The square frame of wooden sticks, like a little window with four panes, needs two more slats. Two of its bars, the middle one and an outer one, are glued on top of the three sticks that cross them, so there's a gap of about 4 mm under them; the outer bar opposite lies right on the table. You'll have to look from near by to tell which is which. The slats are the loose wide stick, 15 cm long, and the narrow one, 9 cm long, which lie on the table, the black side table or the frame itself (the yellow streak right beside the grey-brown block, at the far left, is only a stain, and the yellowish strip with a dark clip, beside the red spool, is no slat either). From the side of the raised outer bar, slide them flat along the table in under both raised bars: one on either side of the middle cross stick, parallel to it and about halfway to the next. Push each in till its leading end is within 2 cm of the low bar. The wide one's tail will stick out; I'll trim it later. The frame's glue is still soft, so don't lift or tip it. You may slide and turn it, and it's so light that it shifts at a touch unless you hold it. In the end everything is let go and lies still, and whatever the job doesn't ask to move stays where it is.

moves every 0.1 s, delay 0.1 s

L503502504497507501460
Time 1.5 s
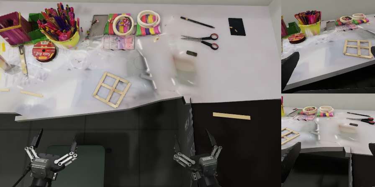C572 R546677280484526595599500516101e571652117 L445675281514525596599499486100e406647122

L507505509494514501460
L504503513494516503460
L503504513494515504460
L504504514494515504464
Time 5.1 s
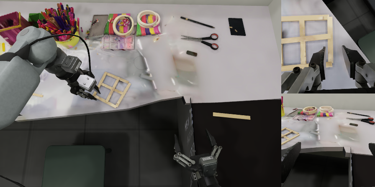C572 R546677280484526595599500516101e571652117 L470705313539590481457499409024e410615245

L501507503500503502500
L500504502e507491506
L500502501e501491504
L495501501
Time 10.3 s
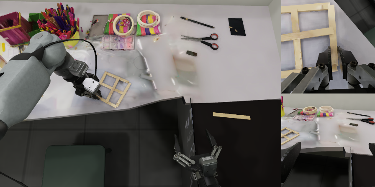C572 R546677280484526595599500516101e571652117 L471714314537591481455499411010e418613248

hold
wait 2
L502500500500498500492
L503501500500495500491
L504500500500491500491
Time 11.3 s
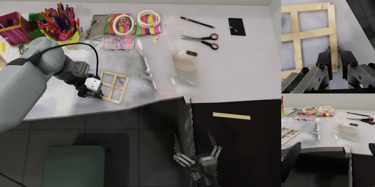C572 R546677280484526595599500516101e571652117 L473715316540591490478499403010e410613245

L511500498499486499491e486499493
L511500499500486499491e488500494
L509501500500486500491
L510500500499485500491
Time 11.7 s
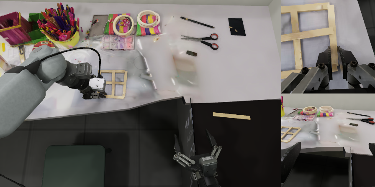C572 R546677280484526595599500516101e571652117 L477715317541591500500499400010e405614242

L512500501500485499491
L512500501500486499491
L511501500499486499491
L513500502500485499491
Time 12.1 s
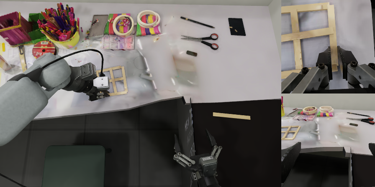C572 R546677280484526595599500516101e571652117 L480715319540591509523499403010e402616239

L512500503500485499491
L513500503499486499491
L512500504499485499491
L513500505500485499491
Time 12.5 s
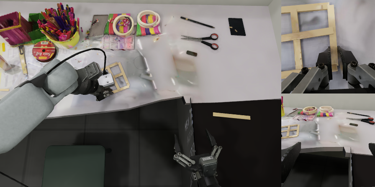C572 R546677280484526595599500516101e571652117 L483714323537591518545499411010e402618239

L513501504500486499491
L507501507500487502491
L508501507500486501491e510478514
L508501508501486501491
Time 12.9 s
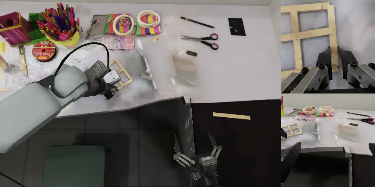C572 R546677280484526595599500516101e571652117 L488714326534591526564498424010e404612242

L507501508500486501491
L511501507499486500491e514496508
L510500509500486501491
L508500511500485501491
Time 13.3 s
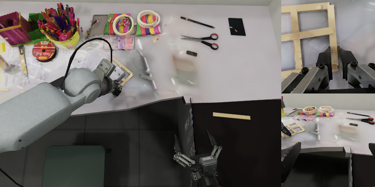C572 R546677280484526595599500516101e571652117 L490714330526591533579500439010e409610246

L509501511500484499491
L510501511500485499491e517501507
L509501511500485499491e520496509
L506500513501485501491
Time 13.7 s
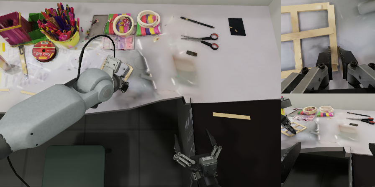C572 R546677280484526595599500516101e571652117 L494714335519591537591498459010e415612248

L505501514500485501491
L508501513499485499491
L506501514500484499491e524500507
L504501513500485500491e523497507
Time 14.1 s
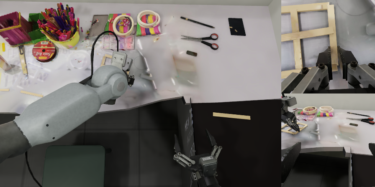C572 R546677280484526595599500516101e571652117 L495715340510591540598498481010e424614250

L502500512501488501491
L502500510501490500491
L502502505500495499491
L502502504499495499491
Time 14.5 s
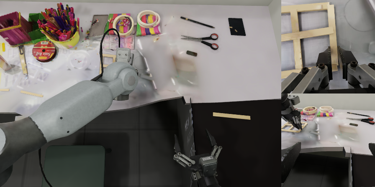C572 R546677280484526595599500516101e571652117 L496714343504591542600499493010e431614252

L501501506499492500491
L503500507500492500491e517499503
L503501507500492499491e516499502
L499500506500495500491
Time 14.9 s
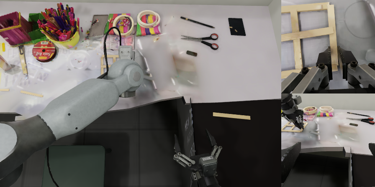C572 R546677280484526595599500516101e571652117 L497715346500591541600499504010e435614252

L499500503
hold
hold
hold
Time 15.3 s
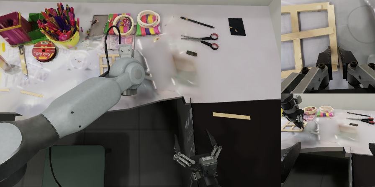C572 R546677280484526595599500516101e571652117 L496715346499591541600499506010e437614253

hold
hold
L501500500500500500514
L501500500500500500514
L500500500500500500512
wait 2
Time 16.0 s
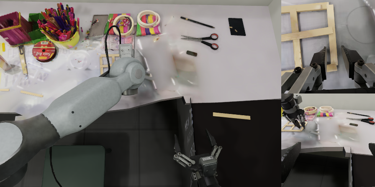C572 R546677280484526595599500516101e571652117 L496715346499591541600499506023e437614253

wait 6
L500488500
L500475500
L488474498502495500500
L475482493503489500500
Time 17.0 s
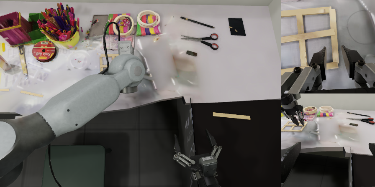C572 R546677280484526595599500516101e571652117 L494707347497591542600499509023e433612253

L476492490501490500500
L478495490501490500500
L473496489502488500500
L475499490502490500500e481510492
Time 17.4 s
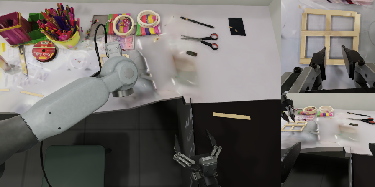C572 R546677280484526595599500516101e571652117 L481704343488589544596499527023e425612251

L475500489502490500500e483511492
L473500487501487500500
L475500490501489500500
L476500491502489500500
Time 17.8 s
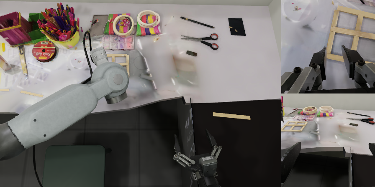C572 R546677280484526595599500516101e571652117 L470704339481588543590499543023e418614248

L470500489502487501500
L474501491501490501500
L475500491501490501500
L470500490502487501500
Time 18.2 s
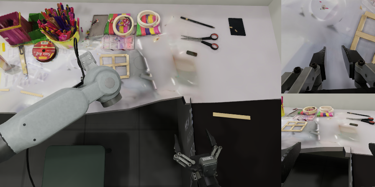C572 R546677280484526595599500516101e571652117 L458703335472587541582499558023e413615246

L474501491501489501500
L473502491501489501500
L470501490502487501500e489493498
L473501491501489501500e491490499
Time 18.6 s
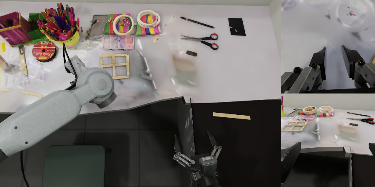C572 R546677280484526595599500516101e571652117 L445704331464586537569498572023e409615244

L472499492501490502500
L468500491502488502500
L472502492501489502500
L473503491501489502500
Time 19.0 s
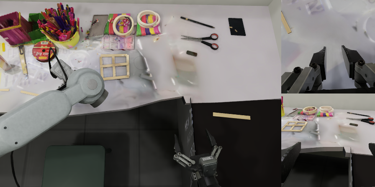C572 R546677280484526595599500516101e571652117 L434704327456584532557499582023e406612243

L469503490501487502500e494490500
L471503491500489502500e495487502
L469499494501489503500
L470500493502488502500
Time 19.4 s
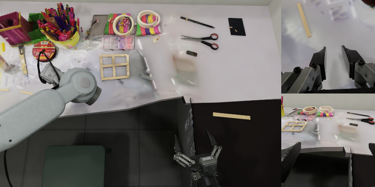C572 R546677280484526595599500516101e571652117 L423704323450583525543499590023e404610243

L471503492501489502500
L484503495500494501500
L487503496500495501500e501491503
L486504495500494501500e501489504
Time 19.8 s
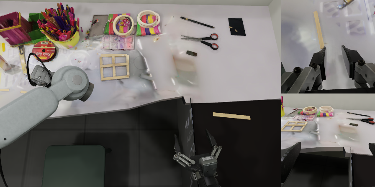C572 R546677280484526595599500516101e571652117 L415706319446582519532499595023e402610242

L483501498501495502500
L489501498501496502500
L491502498500496501500
L491502498500497501500
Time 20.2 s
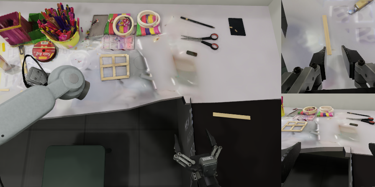C572 R546677280484526595599500516101e571652117 L410706319443581516526498597023e402607243

L493503498500497501500e502494503
L493503497500497501500e502493503
L491500500500498501500
L495500500
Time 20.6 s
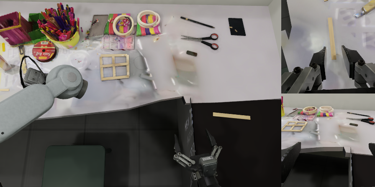C572 R546677280484526595599500516101e571652117 L407707317442580514522499598023e403606244

L497500500
hold
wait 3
L502506500
L504510500500499500500
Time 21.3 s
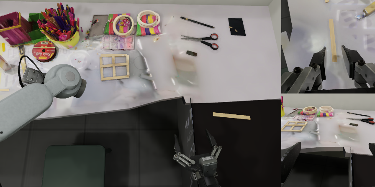C572 R546677280484526595599500516101e571652117 L406708318442580514521499598023e403607244

L506513498
L504508499
L502506499
L502507500
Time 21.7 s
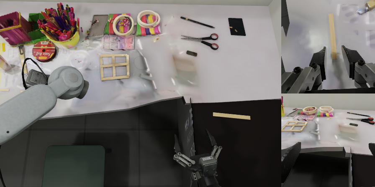C572 R546677280484526595599500516101e571652117 L407711317442580513521499598023e405609244

L502508499
L502507499
L501506500
L502506500
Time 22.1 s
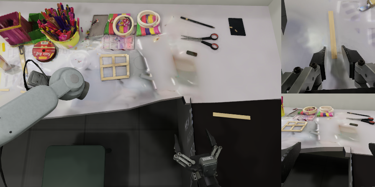C572 R546677280484526595599500516101e571652117 L407713317442580513521499598023e405610244

L502506499
L502504499
L502502499
L502502499
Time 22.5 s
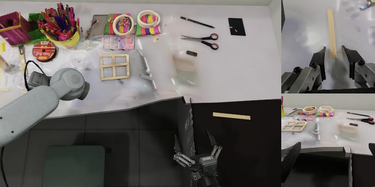C572 R546677280484526595599500516101e571652117 L407714318442580513520499598023e406611244

L502502499
L502502499
L502502499
L502502498
L502502498
L501502499
L501502499
L502502498
L502502498
L501502498
L501502498500500500477
L501502499500500500477
L501501498500500500487
L501501498500500500494
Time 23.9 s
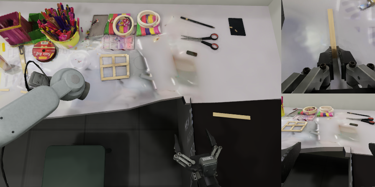C572 R546677280484526595599500516101e571652117 L407714318442580513520498598007e406611244

L501501499500500500494
L501501499499500500494
hold
hold
hold
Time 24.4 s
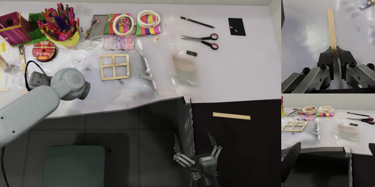C572 R546677280484526595599500516101e571652117 L407714318442580513520499598007e406610244

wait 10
L501489500
L501477501
L513474504501507500494
L526478504502513500494
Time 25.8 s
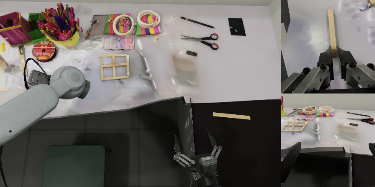C572 R546677280484526595599500516101e571652117 L409709317442581514523499597007e405608244

L524488500501511500494
L524491500501511500494
L528492501501514501494
L524494501501511501494
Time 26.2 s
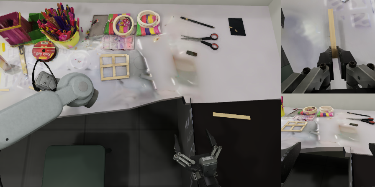C572 R546677280484526595599500516101e571652117 L421706317446581524540499592007e404605245

L525495501501512500494
L530494502501515500494e504489505
L524495501501511500494e505488505
L524495502501511501494
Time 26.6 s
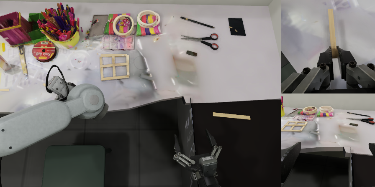C572 R546677280484526595599500516101e571652117 L433705317451581533555499584007e405603246

L530496502501514500494
L525496501501511500494
L524496501501511500494
L531496502501514500494
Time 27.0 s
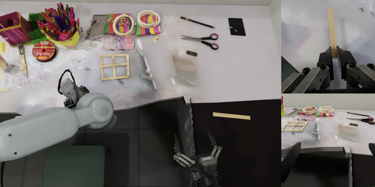C572 R546677280484526595599500516101e571652117 L442705317457581540567499574007e407601247

L526497501501511500494
L525497501501511500494
L530497501501514500494e508492505
L525496501501511500494e508491505
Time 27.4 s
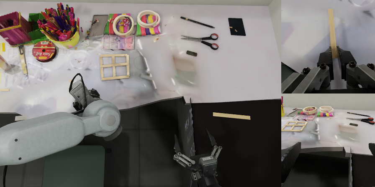C572 R546677280484526595599500516101e571652117 L455705317466581547580499560007e410600249

L524496501501511501494
L530497501501514500494
L525498501501511500494
L524498501501511500494
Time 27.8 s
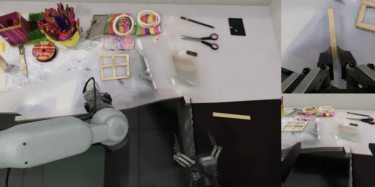C572 R546677280484526595599500516101e571652117 L466705316473581552588499547007e413599250

L531498502501514500494
L524497501501511500494
L522498501501510500494
L524499502501511500494
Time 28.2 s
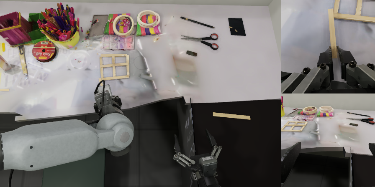C572 R546677280484526595599500516101e571652117 L476706316482581556595499532007e416599251

L526499501501511500494
L513497502501506500494
L510498502501505500494e500505499
L512499503501506500494e500507499
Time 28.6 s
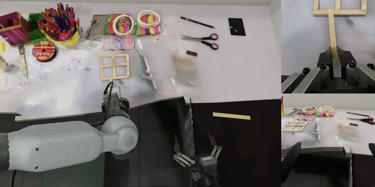C572 R546677280484526595599500516101e571652117 L484706316489581558598499520007e418599252

L511501501501505500494
L509500502501504500494
L508500503501503500494
L506500503501503500494
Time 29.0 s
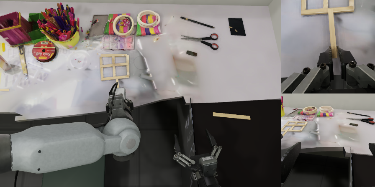C572 R546677280484526595599500516101e571652117 L489707316493581558599499514007e418601252

L506500503501503500494
L506499503501503500494e499506498
L505499503501503500494e498507498
L501499503
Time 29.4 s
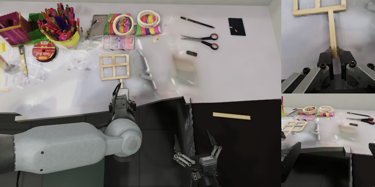C572 R546677280484526595599500516101e571652117 L492708315495581558600499510007e419602252

L499497504
L499497504
L499497504
L498497504
L498497504
L499497504
L499497504
L499497504
L499497504
L499497504
L499497503
L499498502
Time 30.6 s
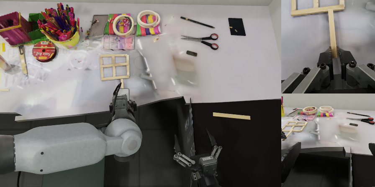C572 R546677280484526595599500516101e571652117 L491708316495581559600499510007e419603252

L499499502
L499499501
L499499501
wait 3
L500504501
L501509501
L501512499
L501510498
L500508499
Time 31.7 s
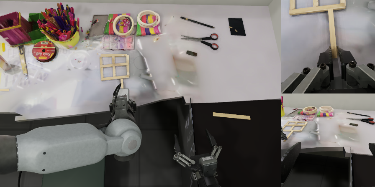C572 R546677280484526595599500516101e571652117 L491711316495581559600499510007e419605251

L501508500e499512497
L501507499e499512497
L500507498
L499505500
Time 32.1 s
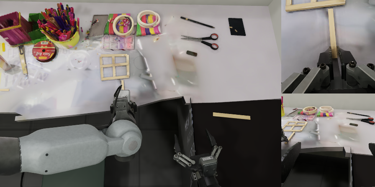C572 R546677280484526595599500516101e571652117 L492713316496581559600499509007e419607251

L500504500
L500504499
L501503499
L501502499
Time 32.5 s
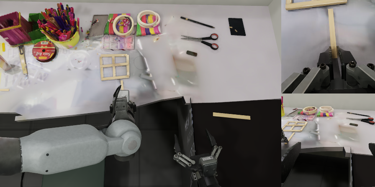C572 R546677280484526595599500516101e571652117 L491714316495581559600499510007e419608251

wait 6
L500501499500500500514
L500500499500500500511
L500500499500500500508
hold
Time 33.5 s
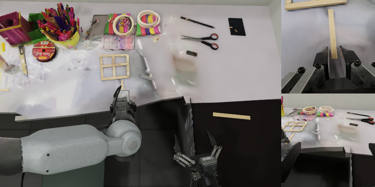C572 R546677280484526595599500516101e571652117 L492714317495580559600498510017e419608251

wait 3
L500496499
L500491499
L500490501505500500500
L499491503511500501500
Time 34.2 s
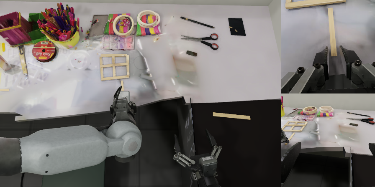C572 R546677280484526595599500516101e571652117 L492712317495579562599498510017e419608251

L499497497512500501500
L501499495511501501500e501515496
L501500496506501501500e499512496
L500502497
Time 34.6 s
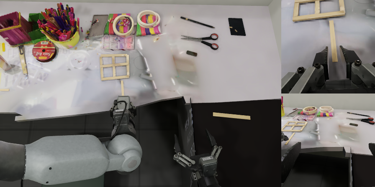C572 R546677280484526595599500516101e571652117 L491711316494569572600499509017e420611250

L499498502
L499497502
L500497502
L500497502
L500497502
L500497502
L500497502
L500498502
L500498502
L499499501
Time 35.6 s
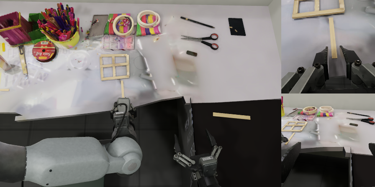C572 R546677280484526595599500516101e571652117 L491711316494569573600499509017e420612250

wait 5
L500502501500500500490
L501506501500500500490
L501509500500500500493
L501511499
